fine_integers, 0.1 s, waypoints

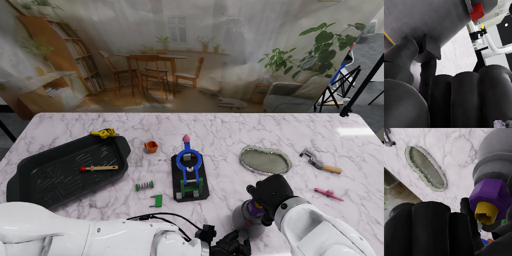R 329 -214 146, 1 -3 -100, -100 -7 -1, 54, tips -32 -115 189, -15 -189 202, -24 -135 99, -2 -129 88, 10 -129 84. L 276 -164 25, 74 -45 -50, -52 -86 0, 14, tips -7 143 195, 2 159 183, -23 135 90, -9 132 79, 7 126 76. Camera 96 -11 705, 68 0 -73, 0 -100 1
32907,-21370,14649,22833,-21380,513,5353,-3164,-11525,18941,-1545,-18865,20248,-2377,-13481,9868,-245,-12916,8828,1036,-12874,8424,27556,-16393,2522,24213,-6742,13950,1394,-664,14264,19482,192,15933,18286,-2262,13459,8969,-947,13213,7923,681,12588,7580

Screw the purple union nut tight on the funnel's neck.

33457,-21615,14527,25014,-18648,518,5613,-3070,-11598,18936,-1461,-18752,20221,-2377,-13482,9867,-250,-12919,8823,1036,-12873,8425,27583,-16386,2531,24102,-6726,13860,140,-735,14186,19522,158,16017,18349,-2263,13460,8968,-949,13215,7922,680,12588,7579
